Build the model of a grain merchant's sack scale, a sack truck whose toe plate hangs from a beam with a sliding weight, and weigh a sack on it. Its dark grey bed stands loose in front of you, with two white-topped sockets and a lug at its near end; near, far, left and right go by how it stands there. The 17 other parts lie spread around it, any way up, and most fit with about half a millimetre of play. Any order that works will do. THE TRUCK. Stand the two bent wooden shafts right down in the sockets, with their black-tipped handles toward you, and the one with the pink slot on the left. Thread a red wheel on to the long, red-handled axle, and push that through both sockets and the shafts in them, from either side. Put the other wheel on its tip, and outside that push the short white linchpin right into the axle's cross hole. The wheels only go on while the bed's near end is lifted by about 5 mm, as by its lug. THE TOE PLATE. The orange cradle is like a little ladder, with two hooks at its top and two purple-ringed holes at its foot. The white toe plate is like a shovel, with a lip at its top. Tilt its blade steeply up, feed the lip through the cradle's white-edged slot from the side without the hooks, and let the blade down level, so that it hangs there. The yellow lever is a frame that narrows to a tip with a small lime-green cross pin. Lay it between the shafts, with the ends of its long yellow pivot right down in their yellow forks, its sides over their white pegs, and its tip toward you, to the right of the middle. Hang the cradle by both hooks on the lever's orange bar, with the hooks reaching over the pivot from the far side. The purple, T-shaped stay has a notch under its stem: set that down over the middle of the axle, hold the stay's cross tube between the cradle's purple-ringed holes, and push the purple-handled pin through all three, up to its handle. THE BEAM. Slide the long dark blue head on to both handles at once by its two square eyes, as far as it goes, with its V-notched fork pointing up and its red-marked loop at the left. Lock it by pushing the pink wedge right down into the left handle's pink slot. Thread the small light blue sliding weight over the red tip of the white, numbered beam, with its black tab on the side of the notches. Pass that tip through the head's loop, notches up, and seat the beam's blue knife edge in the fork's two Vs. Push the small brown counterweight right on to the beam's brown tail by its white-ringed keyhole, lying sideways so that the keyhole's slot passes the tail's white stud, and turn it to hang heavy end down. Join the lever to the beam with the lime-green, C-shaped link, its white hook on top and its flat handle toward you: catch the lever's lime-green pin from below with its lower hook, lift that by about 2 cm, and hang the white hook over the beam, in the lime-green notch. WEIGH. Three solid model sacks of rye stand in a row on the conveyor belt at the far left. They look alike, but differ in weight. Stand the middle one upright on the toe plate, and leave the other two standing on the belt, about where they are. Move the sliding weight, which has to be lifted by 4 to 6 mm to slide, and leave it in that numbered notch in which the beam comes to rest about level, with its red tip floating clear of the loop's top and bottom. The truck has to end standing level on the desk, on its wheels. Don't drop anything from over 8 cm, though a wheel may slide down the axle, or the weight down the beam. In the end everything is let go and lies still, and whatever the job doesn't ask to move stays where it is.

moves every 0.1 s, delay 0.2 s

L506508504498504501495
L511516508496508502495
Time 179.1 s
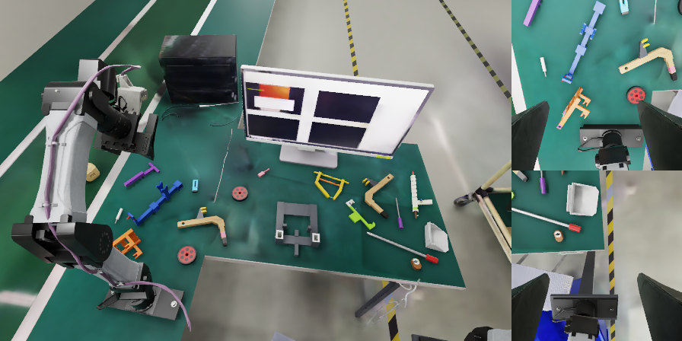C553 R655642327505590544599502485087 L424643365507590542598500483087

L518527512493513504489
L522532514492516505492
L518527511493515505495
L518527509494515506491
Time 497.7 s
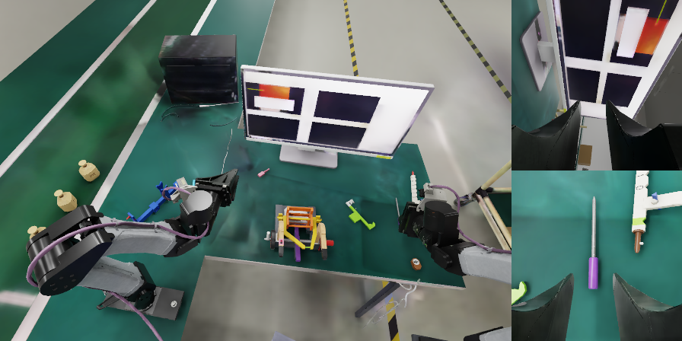C553 R624708358511556582599500487038 L487670370524508597493401510024

R501515499497500499500
R501512501
R501512502
R500512500
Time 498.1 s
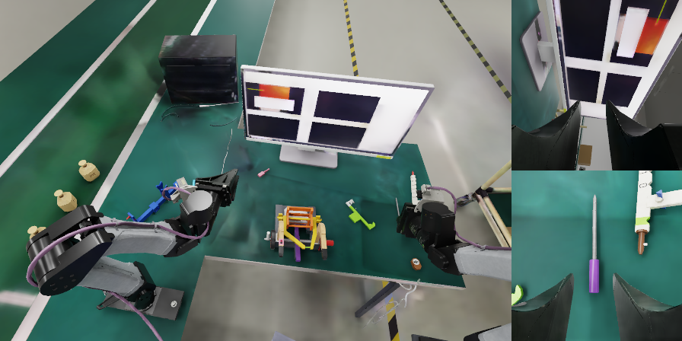C553 R624712359511556582599500486038 L487670370524508597493401510024

R500511500
R500509500
R500509501
R500510501
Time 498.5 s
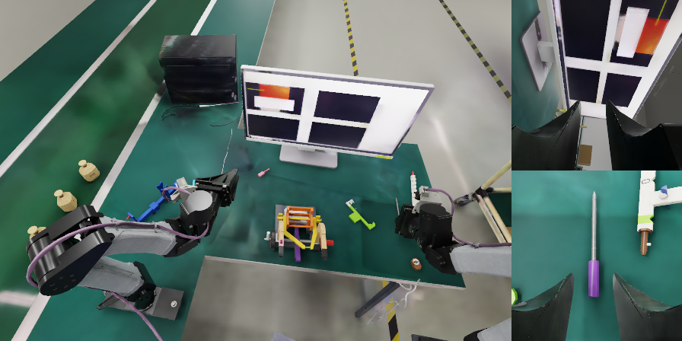C553 R624715359511557582599500486038 L487670370524508597493401510024

R501509500
R501506499
R501503499
R500502500
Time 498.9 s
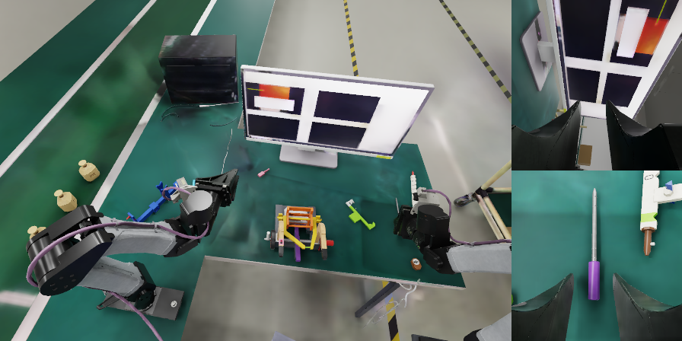C553 R624717359511557581599500486038 L487670370524508597493401510024

R500502500
R500502500
hold
hold
hold
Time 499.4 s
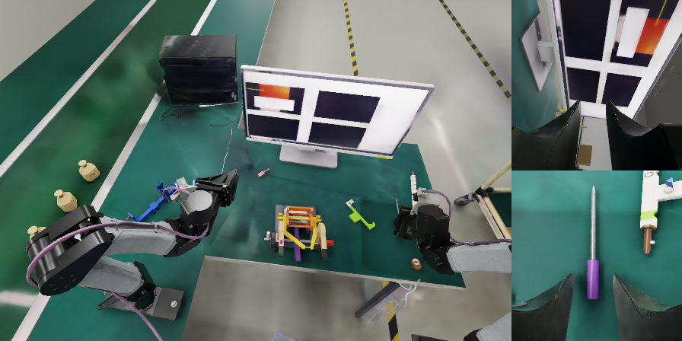C553 R624717359511557581599500486038 L487670370524508597493401510024

hold
R500500501500500500462
R500499501501500500462
R500499501501500500483
R500499500500500500491
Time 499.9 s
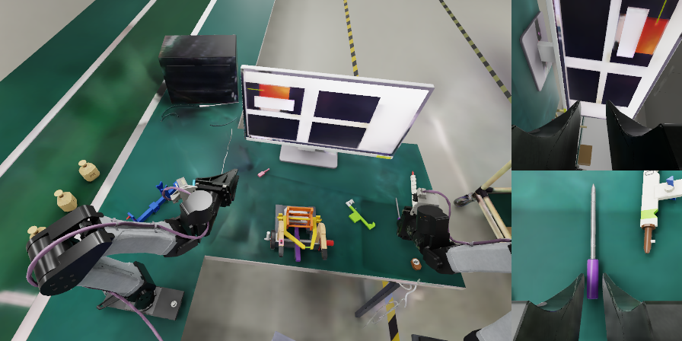C553 R624718359511557581599500486010 L487670370524508597493401510024

R500501499500500500491
R500500500500500500491
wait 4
R500489499
R500478499
R494462504498495499491
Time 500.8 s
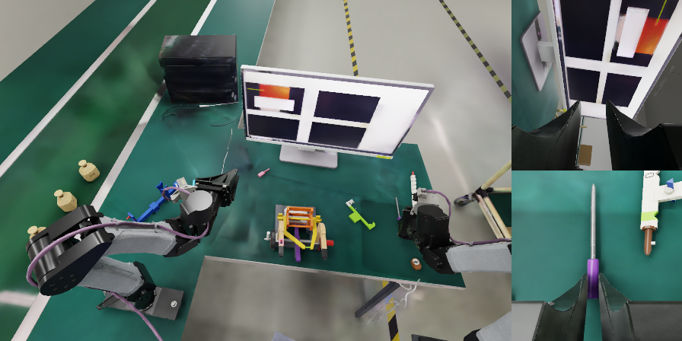C553 R624718359511558581599500486010 L487670370524508597493401510024

R487449512498490498491
R478444518499483499491
R474444519500479499491
R472454514498476499491
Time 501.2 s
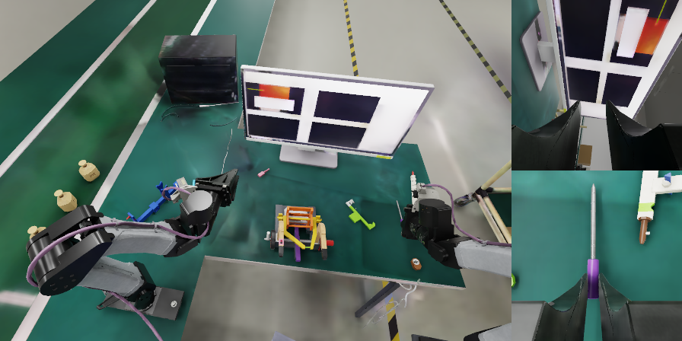C553 R623710358508567574600496493010 L487670370524508597493401510024

R472461510497475499491
R472466507498474499491
R472469506498473500491
R471474504498472501491
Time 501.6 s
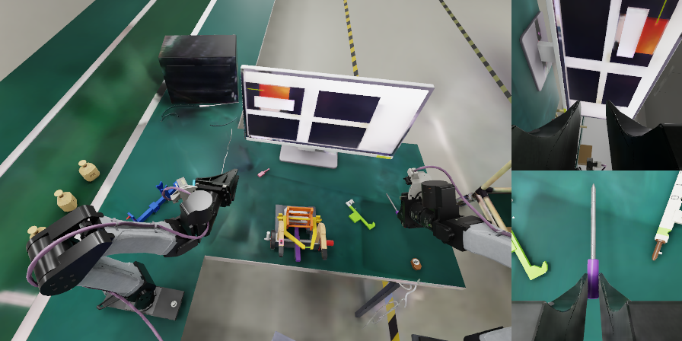C553 R616702359493574566599495516010 L487670370524508597493401510024

R470479503498472502491
R470485501497472502491
R471491499496471502491
R470492499496471504491
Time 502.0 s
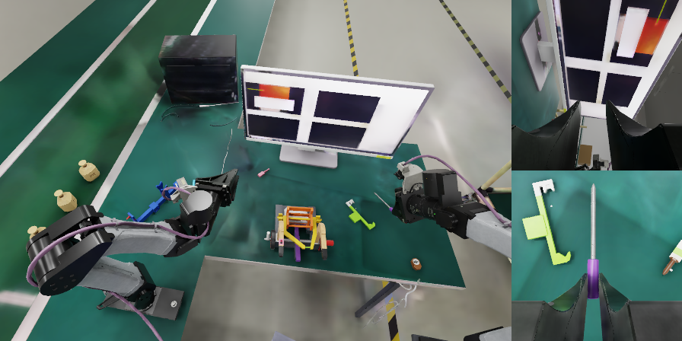C553 R609698359477579557591497540011 L487670370524508597493401510024

R469491499497471505491
R469490498498471507491
R469490498499471508491
R469489497499471510491
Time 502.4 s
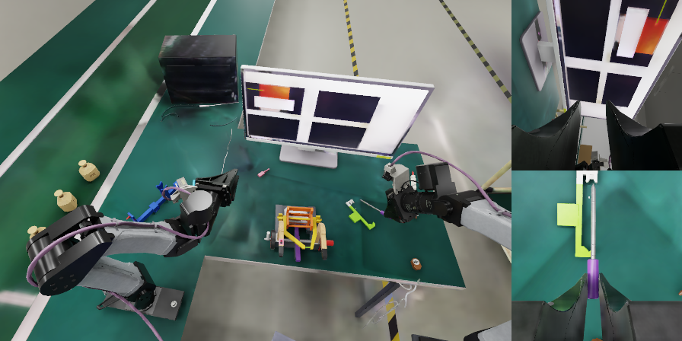C553 R601699358461582542578505563011 L487670370524508597493401510024

R468489496500471511491
R468489496500472513491
R468489495501472514491
R468491495501473516491
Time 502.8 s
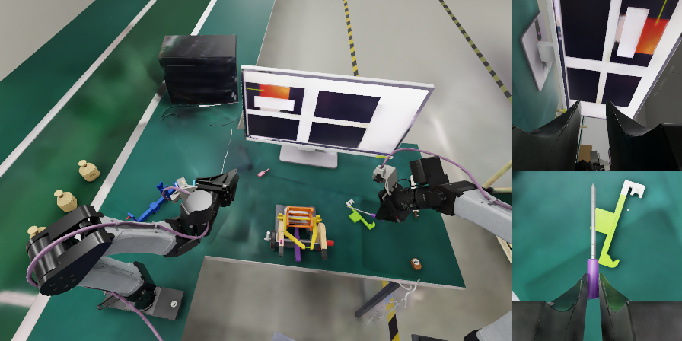C553 R593700356446580525558514580011 L487670370524508597493401510024

R468492494501473518491
R468497494502474519491
R469501495502475521491
R471508495502478521491
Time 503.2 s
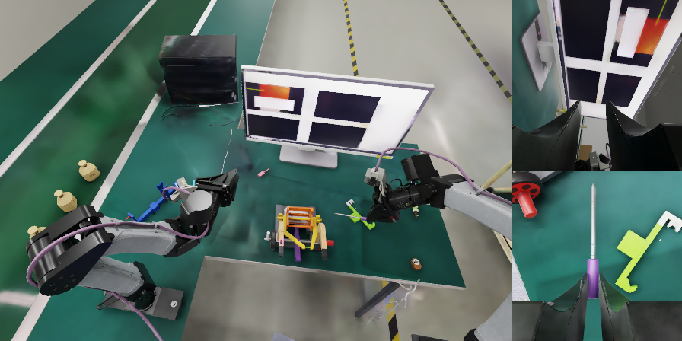C553 R585702354432573508535523591011 L487670370524508597493401510024

R473511495503480521491
R479505497504486517491
R480502498504489514491
R481501498503492512491
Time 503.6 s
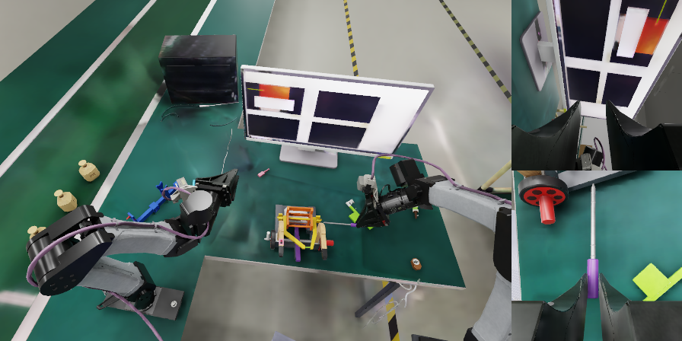C553 R578709352421561494514528595011 L487670370524508597493401510024

R482505496501493510491
R485504494499494507491
R485503492499495505491
R485502494500496505491
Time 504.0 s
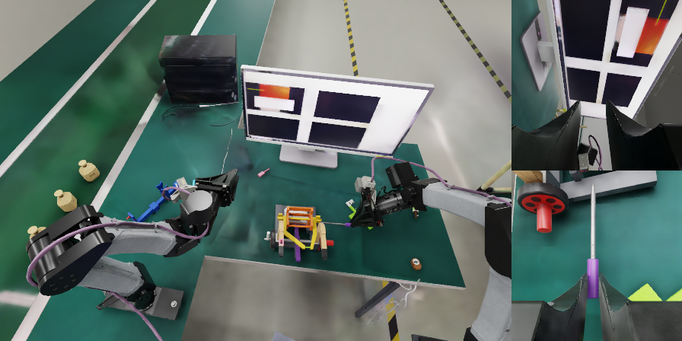C553 R575711354417555493508525596011 L487670370524508597493401510024

R485502494499497504491
R486505492497498503491
R486506491496498503491
R488506491495498502491
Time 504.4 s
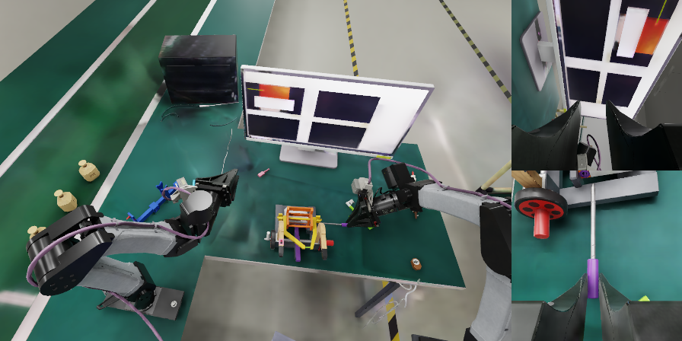C553 R572711355416554493506521598011 L487670370524508597493401510024

R491504491495498502491
R492501492496499502491
R493499493497499503491
R493499493497499502491
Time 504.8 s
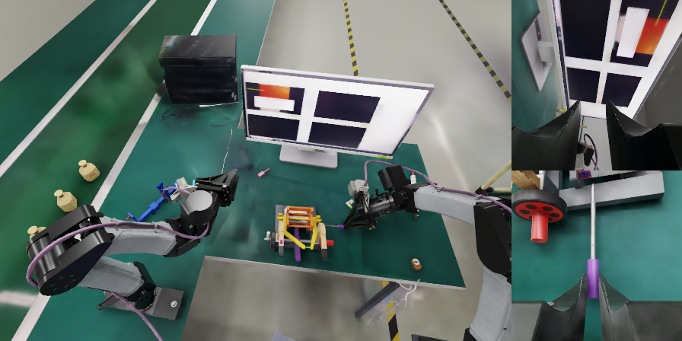C553 R571713354416554492506523597011 L487670370524508597493401510024

R494498493497498502491
R494497493497498502491
R494498494497498502491
R496498496
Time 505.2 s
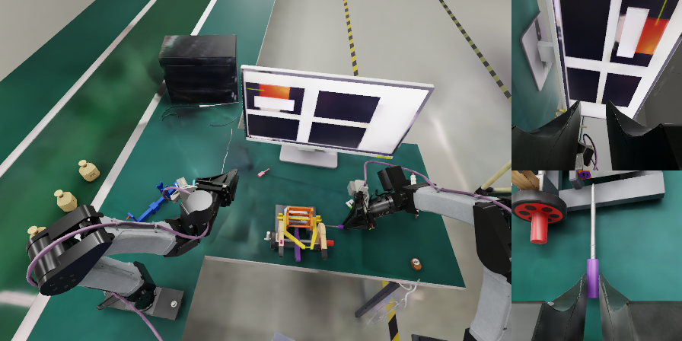C553 R570713353416553491505523597011 L487670370524508597493401510024

R498499498
hold
R499499502
R500499502
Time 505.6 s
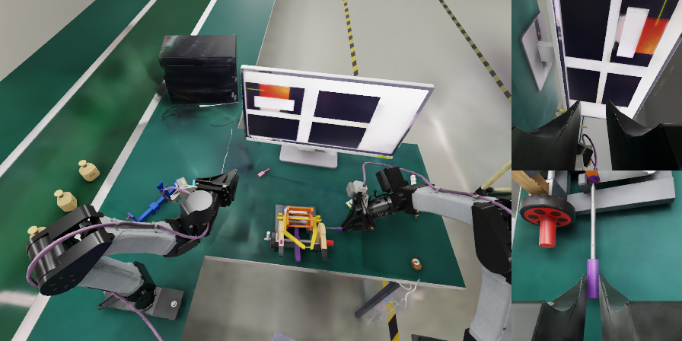C553 R569713352415552489504526597011 L487670370524508597493401510024

R500498503
R499498503
R500498503
hold
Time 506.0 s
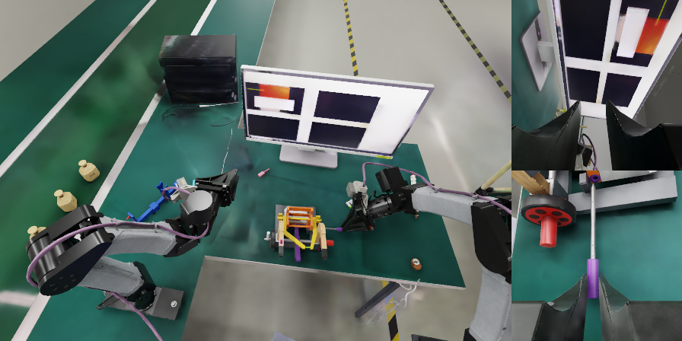C553 R569713352415552489504526596011 L487670370524508597493401510024

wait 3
R499501500
R498502499
R497502499500499500491
R496503499
R496502499
R498501499
hold
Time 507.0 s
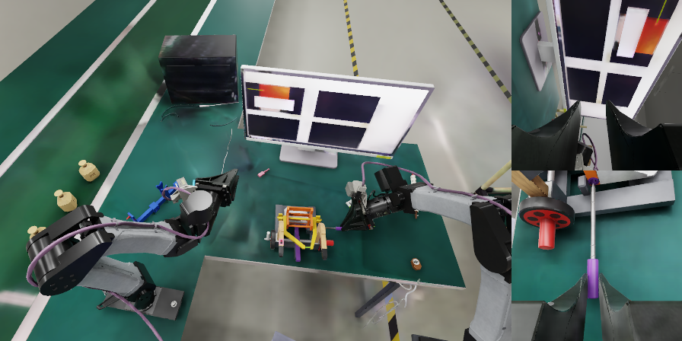C553 R569714352415552488503526596011 L487670370524508597493401510024

hold
hold
R498500501
hold
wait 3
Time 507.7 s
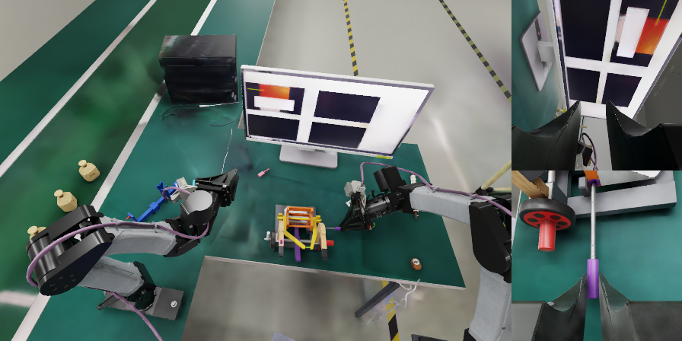C553 R568713352415552488503526597011 L487670370524508597493401510024

hold
R499500501
R498500501
R498500501
R497500501500499500491
R497500501
R497500501
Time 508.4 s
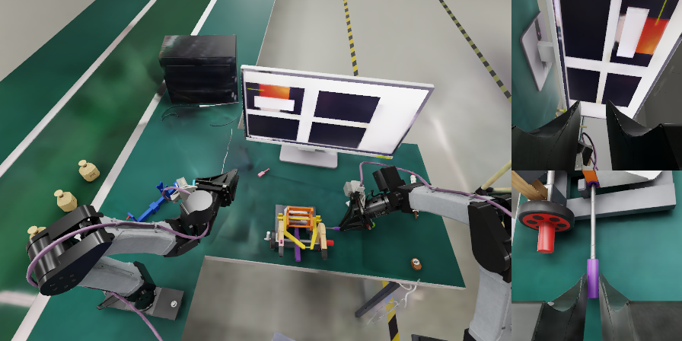C553 R567713353415552488502526597011 L487670370524508597493401510024

hold
hold
hold
hold
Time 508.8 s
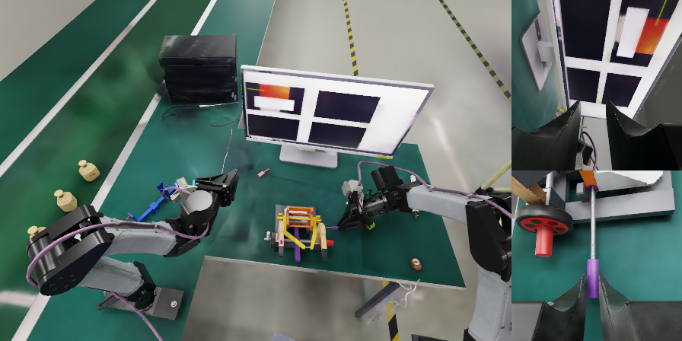C553 R566714353415552488502526597011 L487670370524508597493401510024

R499500500
R497500501500499500491
R496500501
R496500501
R496500501501499500491
R496500501
R496500501502499500491
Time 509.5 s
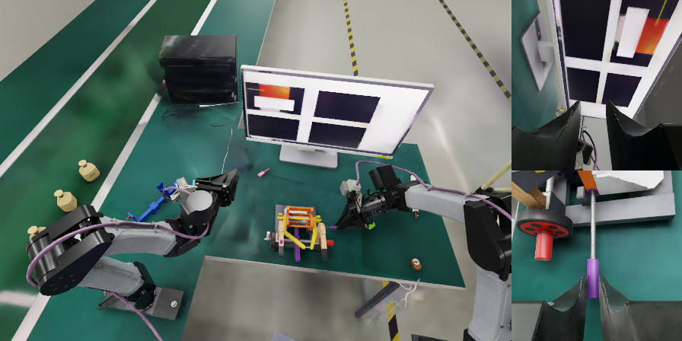C553 R565713353415551487501526597011 L487670370524508597493401510024

R496500501
R497500501
R497500501
R498500501
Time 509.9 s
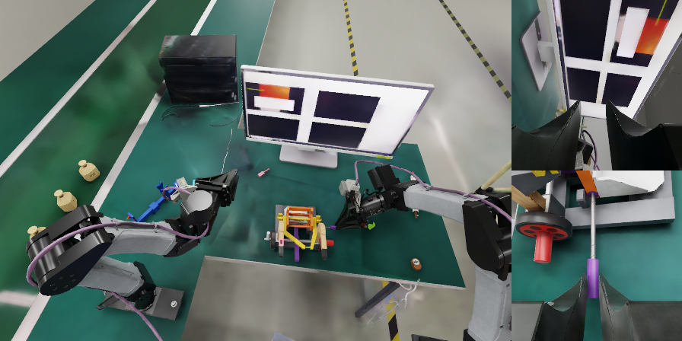C553 R564713354415552487500525597011 L487670370524508597493401510024

R498500501
R498500501
hold
hold
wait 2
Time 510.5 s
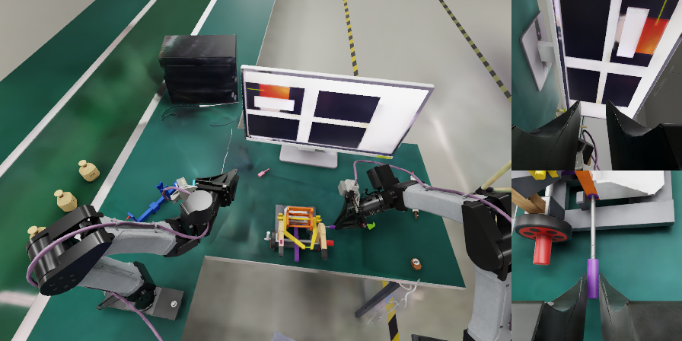C553 R564713354415552487500524597011 L487670370524508597493401510024

hold
R496500500
R493500499
R490500499500501500491
R490500499500502500491
R490501497
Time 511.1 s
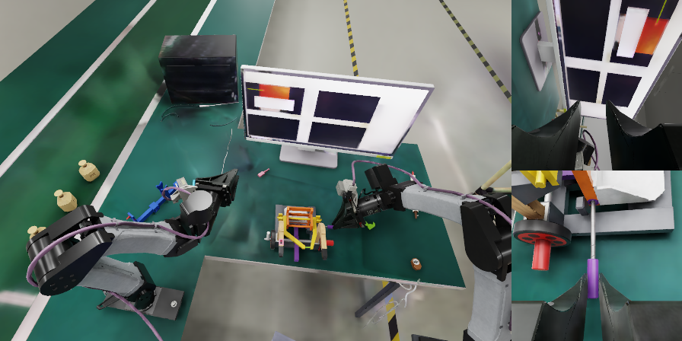C553 R561713354415552487499522597011 L487670370524508597493401510024

R491502496498503500491
R491502496499503500491
R492502496498503499491
R492502496499503499491
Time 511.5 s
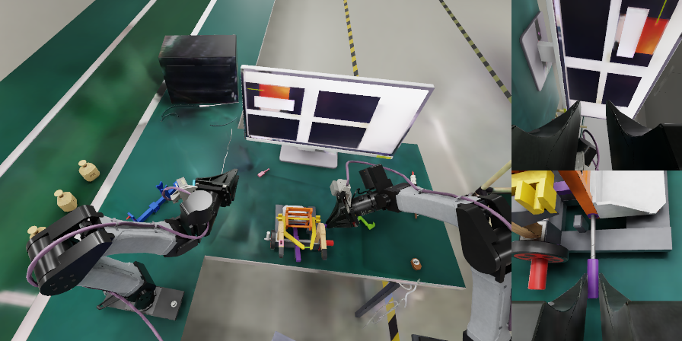C553 R556713354414551489499521598010 L487670370524508597493401510024

R492502497499503499491
R493502497499503499491
R496502497499503498491
R497503497499503498491
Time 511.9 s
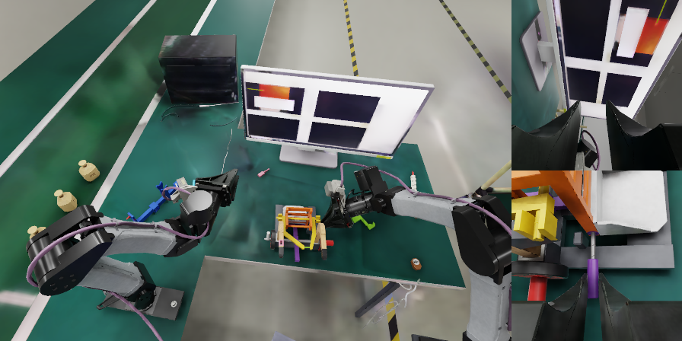C553 R552713354414550490500520598010 L487670370524508597493401510024

R498503498499503498491
R497503498499503499491
R497503498
R499503498
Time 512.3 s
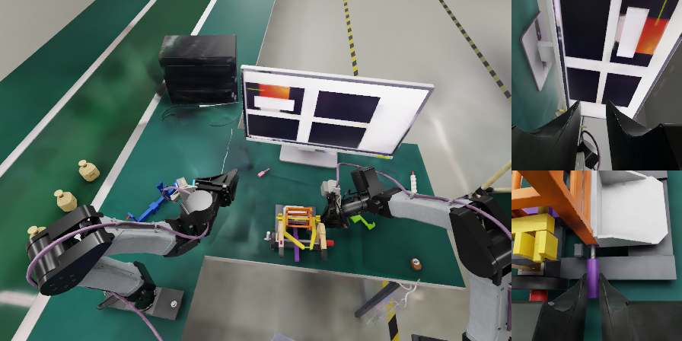C553 R549713354414551492502519598010 L487670370524508597493401510024

R503504498
R504504498
R504504498
R504504498
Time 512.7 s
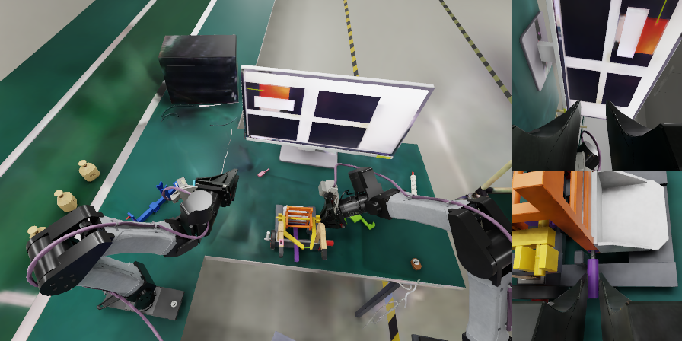C553 R548712354414550492503520598011 L487670370524508597493401510024

R504504498
R504503499
R503502499
R503501500
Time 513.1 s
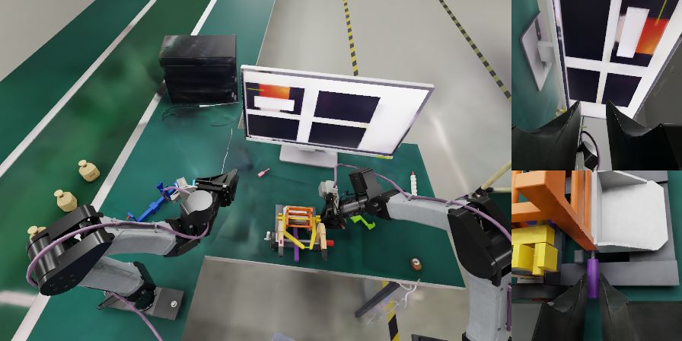C553 R548713354414551492503520598011 L487670370524508597493401510024

R503501500
R503501499
R502501499
R502501499
R502501499
R501501499
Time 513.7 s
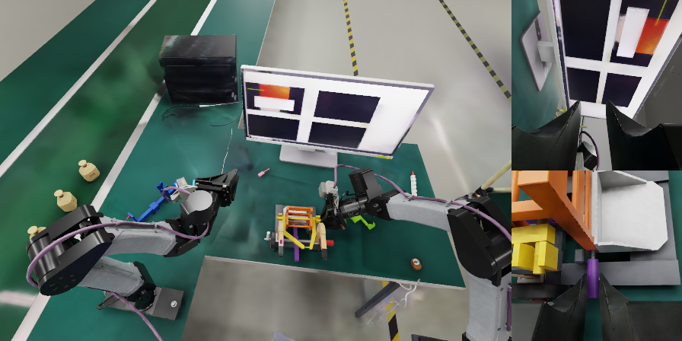C553 R548713354414551493503520598011 L487670370524508597493401510024

R501501499
R501500499
hold
R498500499
R495500500
R495500500
R493500501
R491499501
R491499501
R491499501
R491499501
R491499501
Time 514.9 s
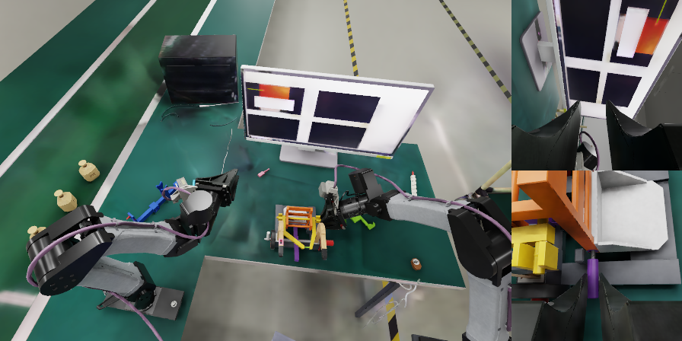C553 R548713354414551493504520598011 L487670370524508597493401510024

R491499501
R493499501
R495500501
R498500501
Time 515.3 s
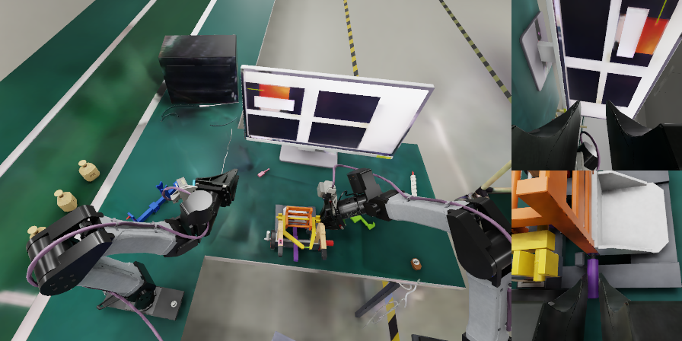C553 R546713354415552493505520598010 L487670370524508597493401510024

R498500502
R498500501
R498500501
hold
hold
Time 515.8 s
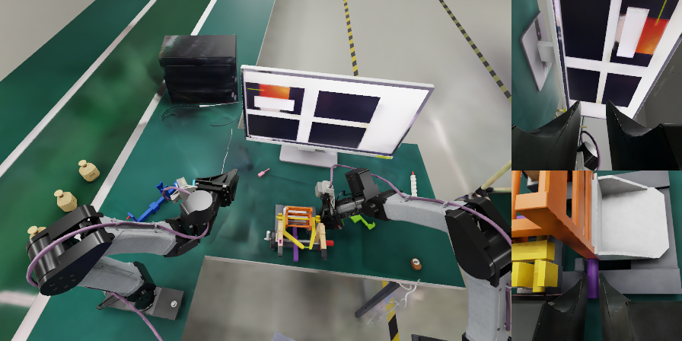C553 R546713354415552493504520598010 L487670370524508597493401510024

R501500501501499501514 L501498487500500500510
R501500501501499500512 L502496473499501500510
R505496501500500500509 L497493462499500500522
R510489502 L489493458500498500517
R513486503 L484496459500496501509
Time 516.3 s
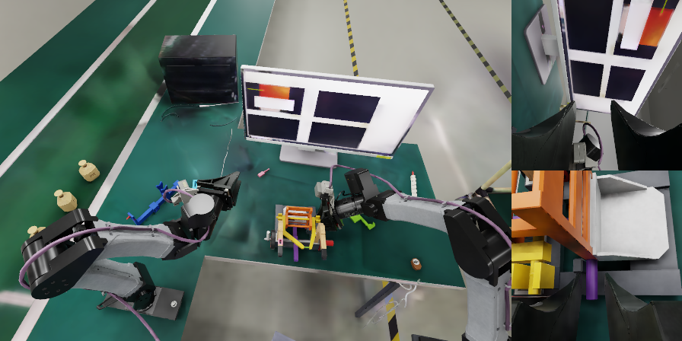C553 R545714354415552493504520598022 L489669363528510596495401512040

R520478504 L481500472500495508500
R528470508 L479501485501495515500
R535460512505501502500 L481502498501496518500
R536452515508501504500 L486501504501498519500
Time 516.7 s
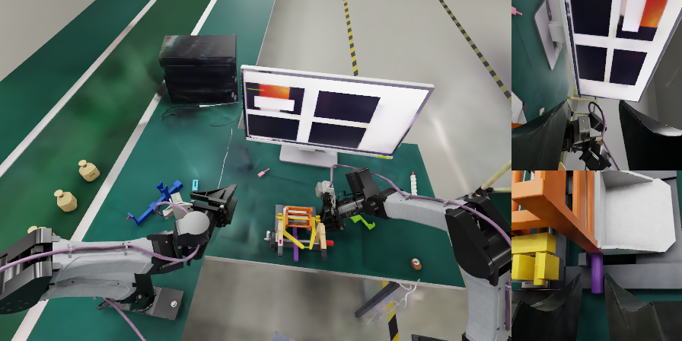C553 R549714352416554489505527596022 L485669352527513595503401513050

R533448515510500505500 L491498507501500518500
R527444516510501506500 L493494509501501516500
R523442516509503507500 L495493510500503516500
R521440516508505507500 L496494510499504516500
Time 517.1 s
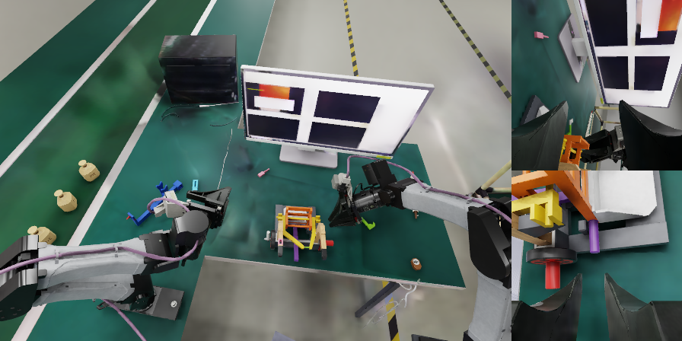C553 R560705355416554492509527596022 L481672354521519596523404513050

R516451511507503506500 L499494506500504511500
R515451509506504505500 L499494506500505511500
R516449507504505505500 L496496508498505513500
R519442508504507505500 L494496511498505515500
